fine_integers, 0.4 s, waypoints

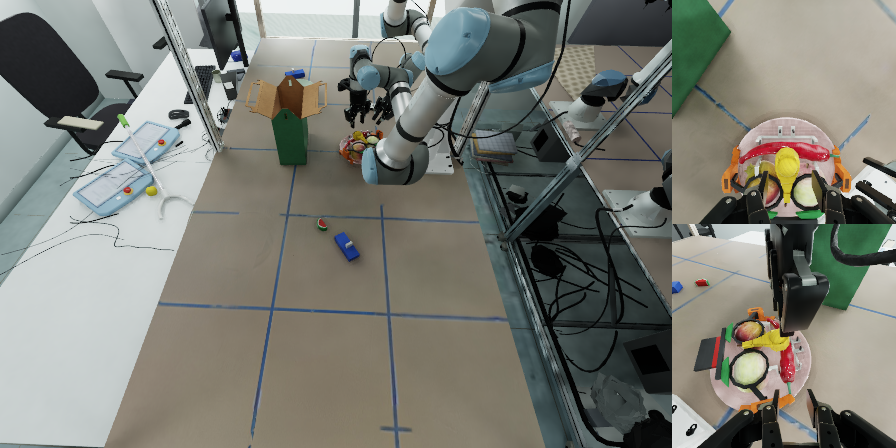R 219 -106 113, 54 29 -79, 46 -89 -1, 37. L 314 -41 139, -4 5 -100, -77 -64 -1, 57. Camera 388 1115 996, 1 -56 -83, -100 -3 1
21892,-10600,11327,-27528,-6627,-9272,3726,31404,-4116,13863,-28132,13193,890,5654

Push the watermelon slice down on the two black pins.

21887,-10618,11316,-27530,-6629,-9276,3656,31505,-4141,14562,-28141,13201,894,5652
